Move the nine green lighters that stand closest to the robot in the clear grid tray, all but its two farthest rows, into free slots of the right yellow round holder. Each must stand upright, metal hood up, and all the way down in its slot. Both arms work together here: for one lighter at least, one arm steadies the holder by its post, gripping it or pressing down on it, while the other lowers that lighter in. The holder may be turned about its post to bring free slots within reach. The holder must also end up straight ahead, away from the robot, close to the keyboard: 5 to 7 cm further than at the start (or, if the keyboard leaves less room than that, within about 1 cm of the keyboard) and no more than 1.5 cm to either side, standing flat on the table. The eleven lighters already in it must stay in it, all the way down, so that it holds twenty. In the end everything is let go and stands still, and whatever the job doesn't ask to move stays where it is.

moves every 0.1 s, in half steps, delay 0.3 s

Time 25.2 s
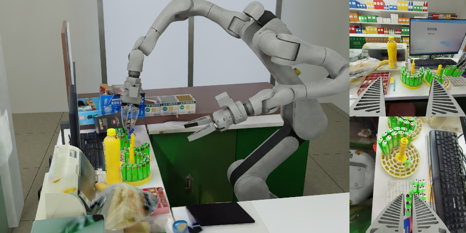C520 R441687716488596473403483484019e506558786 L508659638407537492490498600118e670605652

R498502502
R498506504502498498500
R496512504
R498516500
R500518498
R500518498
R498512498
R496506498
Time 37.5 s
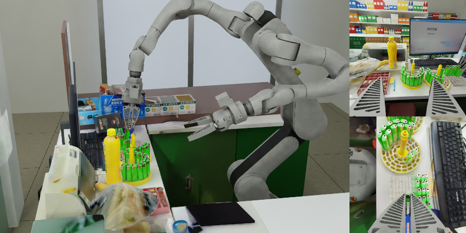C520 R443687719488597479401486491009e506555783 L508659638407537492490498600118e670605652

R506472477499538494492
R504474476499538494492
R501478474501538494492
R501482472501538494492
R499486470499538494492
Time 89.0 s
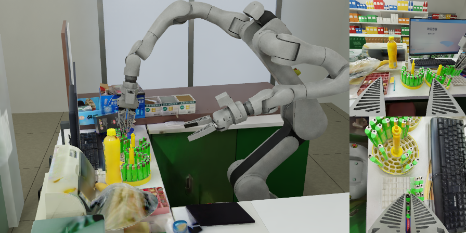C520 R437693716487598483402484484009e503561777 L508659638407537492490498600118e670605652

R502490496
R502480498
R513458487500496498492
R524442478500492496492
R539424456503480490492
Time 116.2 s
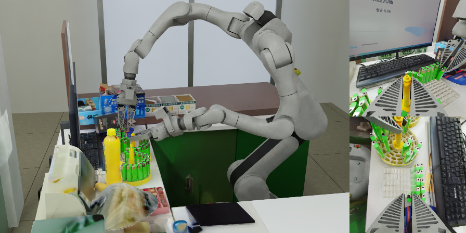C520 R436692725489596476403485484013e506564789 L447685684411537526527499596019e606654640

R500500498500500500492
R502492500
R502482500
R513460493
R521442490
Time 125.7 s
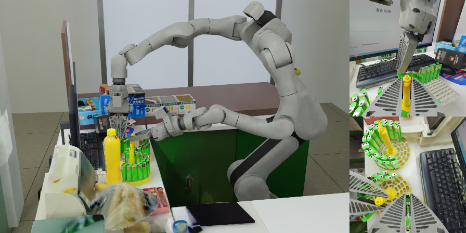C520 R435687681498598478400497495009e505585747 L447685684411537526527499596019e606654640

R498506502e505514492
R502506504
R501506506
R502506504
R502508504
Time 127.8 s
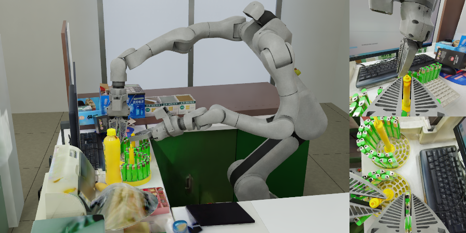C520 R434691682498598478400497496013e506591744 L447685684411537526527499596019e606654640

R498436516500502500517e473426545 L498500500
R496428536500502502511 L494500499
R501432548 L490500497
R503444549 L492500497
R507456553 L488500497
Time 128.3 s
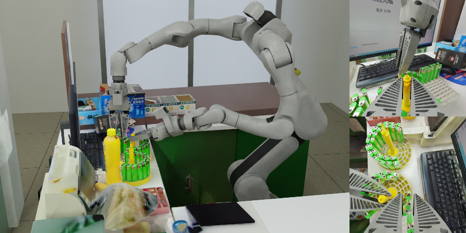C520 R436683682500598478400498494028e504584749 L447685684411537526527499596019e605654640

R512466562 L482500496
R507474553 L484500496
R507480549 L480500498
R512486554 L474498497
R506488539 L470498495
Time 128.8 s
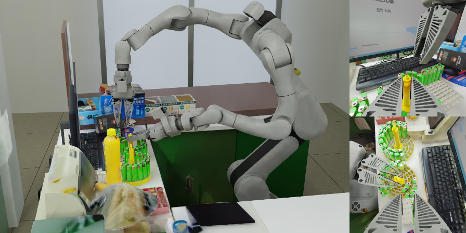C520 R439674695499598478400498494029e502569766 L444685683411537526527499596019e603655640

R496490516 L468500495
R496494502 L470500495
R496496502 L474500495
R496496502 L480500498
R496496502 L486500499
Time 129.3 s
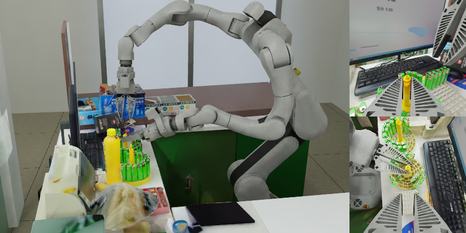C520 R441672703499598478400498494029e503564775 L438685682411537526527499596019e597655640

R498496502 L492500499
L496500502
hold
hold
L498500500500500500527
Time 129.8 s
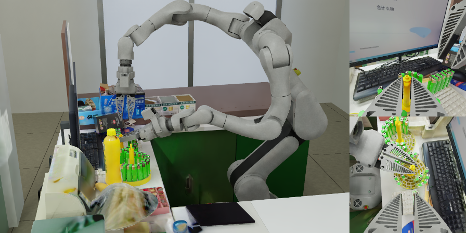C520 R441671703499598478400497495029e503564775 L434685682411537526527499596019e593655640

L498500500500500500527
L500500502500500500517
hold
hold
hold
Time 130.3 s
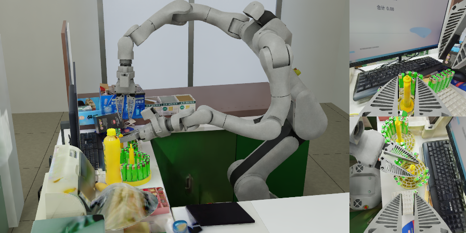C520 R441671703499598478400497495029e503564775 L434685682411537526527499596042e593655640

hold
L525486493
L550470485
L546478487
L543476488
L546464487
L546462487
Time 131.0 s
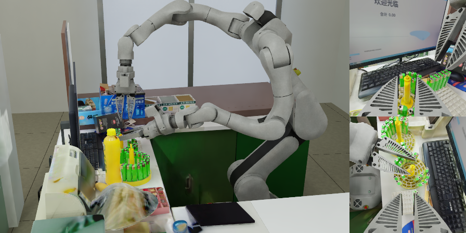C520 R441671703499598478400497495029e503564775 L438681680411537525527499596043e597655639

L539470490
L523486494
L517488496
L517484496
L519482496
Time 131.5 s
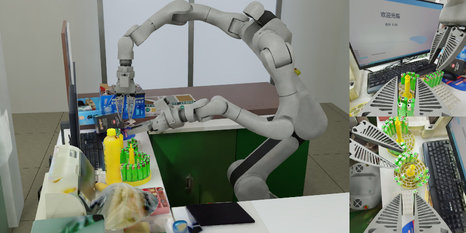C520 R441671703499598478400497495029e503564775 L448672678411537525527499596043e605654638

L517486496
L512490497
L510492497
L508494497
L508494497
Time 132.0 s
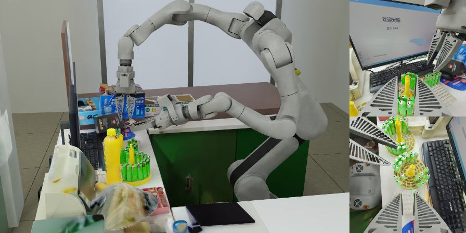C520 R441671703499598478400497495029e503564775 L452668677411537525527499596043e608654637

L508492499
L508492499
L506496499
L504500498
hold
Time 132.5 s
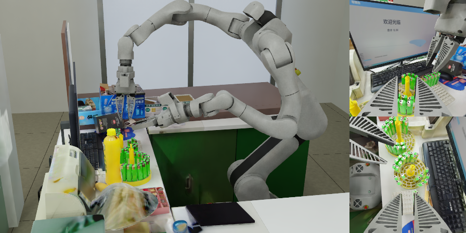C520 R441671703499598478400497495029e503564775 L454666676411537525527499596043e608653637

hold
hold
hold
hold
hold
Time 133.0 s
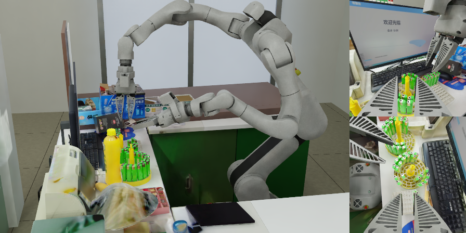C520 R441671703499598478400497495029e503564775 L454666676411537525527499596043e609653637

hold
hold
hold
hold
hold
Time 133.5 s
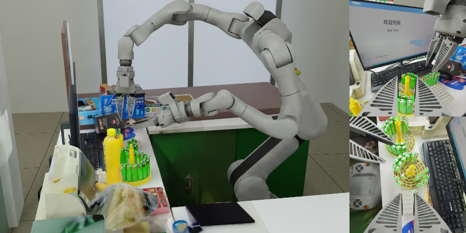C520 R441671703499598478400497495029e503564775 L454666676411537526527499596043e609653637

hold
hold
hold
hold
hold
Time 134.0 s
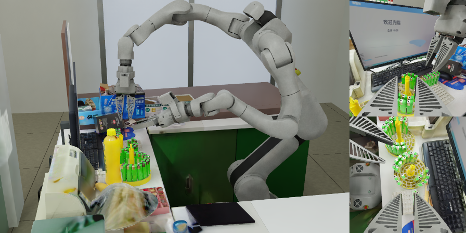C520 R441671703499598478400497495029e503564775 L454666676411537526527499596043e609653637

done
